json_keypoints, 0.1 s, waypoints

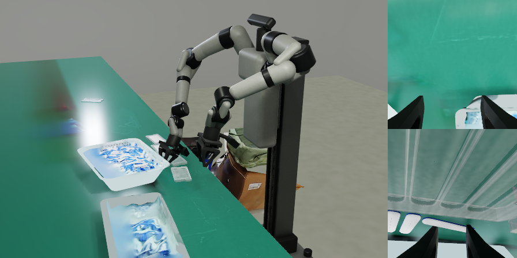R 419 -42 13, 50 24 -83, -43 90 0, 23. L 357 294 160, 26 -1 -97, 7 100 1, 47. Camera 885 1717 839, -31 -89 -34, -95 33 0
{"right": {"points": [358.2, -71.6, 112.7, 427.9, -61.7, 13.2, 409.4, -23.0, 13.3]}, "left": {"points": [325.8, 294.7, 276.4, 359.2, 327.4, 160.9, 354.4, 260.6, 160.0]}}

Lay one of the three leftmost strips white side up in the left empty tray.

{"right": {"points": [350.3, -59.7, 110.3, 419.0, -66.5, 9.9, 410.5, -25.0, 10.2]}, "left": {"points": [325.3, 296.9, 276.7, 358.5, 330.4, 161.3, 354.1, 262.7, 160.3]}}
